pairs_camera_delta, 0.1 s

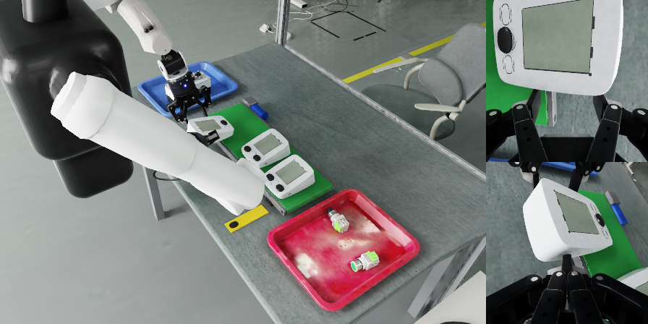R -109 -56 1201, 20 -10 97, 86 -46 -23, 0. L -146 -129 1294, 28 77 58, -83 50 -25, 63. Camera 870, 0 -72 -69

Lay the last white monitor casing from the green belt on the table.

R: position x=-27 y=+7 z=-12 rotation rx=+0.9 ry=-2.0 rz=-0.4 grip=+1 | L: position x=-21 y=+19 z=-23 rotation rx=-2.1 ry=+0.2 rz=+0.2 grip=-1
